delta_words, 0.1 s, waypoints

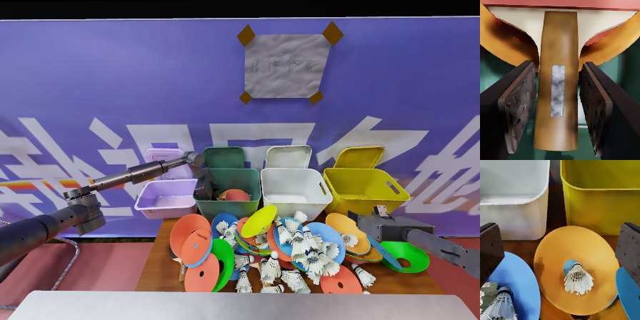R 446 526 352, 1 63 78, 100 2 -2, 78. L -137 708 581, 33 94 -1, -1 -1 -100, 29. Base. Camera 793, 0 61 79, 100 1 0

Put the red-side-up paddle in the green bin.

R right 0 L right 1 down 6 near 1 tipaway 0 open 23 B500500500
